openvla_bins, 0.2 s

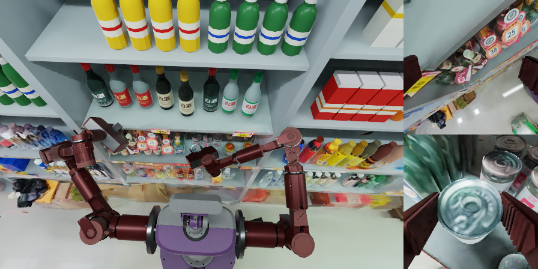R -38 87 1251, -34 -30 89, 91 -36 23, 52. L -376 -5 959, 2 -5 100, 74 67 2, 92. Camera 1194, 1 -53 -85

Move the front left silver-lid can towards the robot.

127 131 124 128 128 127 126 128 128 128 128 128 128 255
